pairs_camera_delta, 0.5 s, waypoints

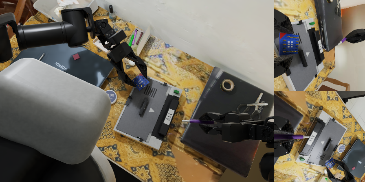R 222 106 840, -55 0 84, 1 -100 1, 12. L 12 -38 962, 58 78 24, -75 63 -23, 51. Camera 977, 0 -32 -95

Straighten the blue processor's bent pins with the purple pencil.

R: position x=+53 y=+86 z=+9 rotation rx=-7.3 ry=-16.9 rz=+29.4 grip=-12 | L: position x=-145 y=-59 z=+15 rotation rx=-0.4 ry=-4.1 rz=-15.0 grip=-14
